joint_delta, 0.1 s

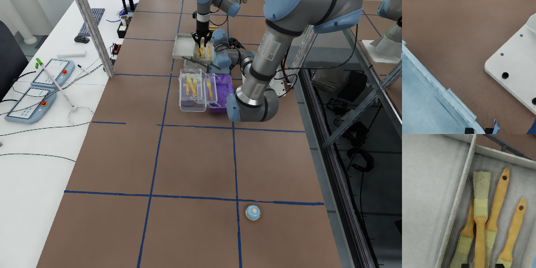R joints 31 -56 108 -102 111 141, 394 -140 150, 0 0 -100, -96 -26 0, 32. L joints -17 -133 -88 -111 -121 51, 208 -54 56, -32 -30 -90, -69 72 0, 16. Camera 380 1118 1009, 0 -56 -83, -100 -3 2

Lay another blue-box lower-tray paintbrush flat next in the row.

R498499495506499501499 L500500500500500500484
